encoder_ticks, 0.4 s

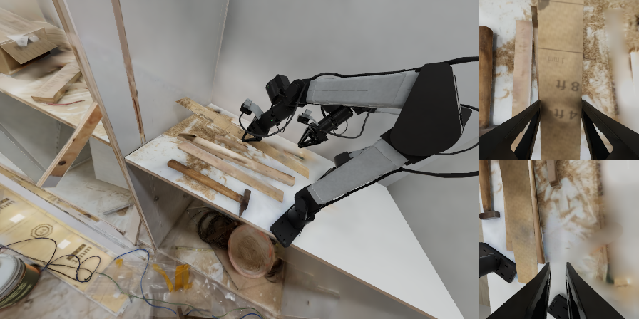R joints 32 63 50 -57 -9 5, 185 -33 139, 21 32 -92, 49 -85 -19, 24. L joints -12 84 59 -42 -16 -40, 333 154 118, 43 19 -88, 50 -87 5, 61. Camera 56 554 420, 41 -62 -67, -61 -73 30
2409,2760,2618,1400,1941,2109,24,1906,3004,2714,1574,1861,1594,61

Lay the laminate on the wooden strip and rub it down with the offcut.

2542,3064,2804,1565,2059,2198,46,2087,2831,2600,1537,1928,1602,20
